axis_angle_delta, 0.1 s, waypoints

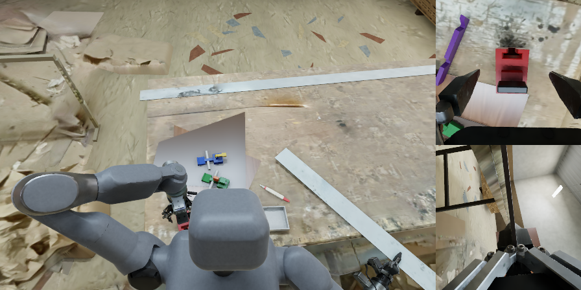R 102 -820 -4, 66 -75 3, -6 -1 100, 3. L 206 155 135, -15 -4 -99, -30 95 1, 88. Camera -113 31 1141, 57 -2 -82, 0 -100 2

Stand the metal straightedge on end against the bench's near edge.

right position: -3.2 -0.6 -1.8; rotation: 0.18 -0.67 -0.72 10.9; gripper: 0.0
left position: 0.0 0.0 0.0; rotation: -0.33 -0.25 -0.91 0.1
